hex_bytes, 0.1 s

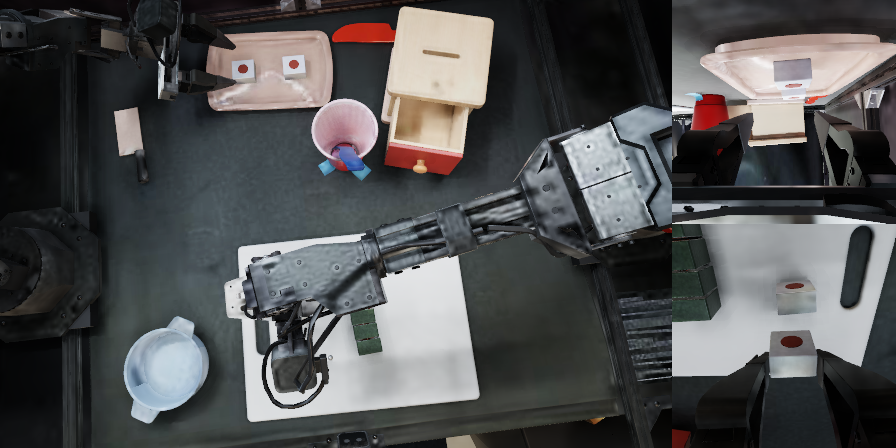R -65 623 22, 1 100 0, -99 1 -14, 35. L -189 651 400, 87 49 5, -2 -6 100, 59. Camera 714, -1 98 19, 100 1 0

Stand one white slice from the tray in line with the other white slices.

8038208168028007ECFF481081D8087CE7AD7A005E
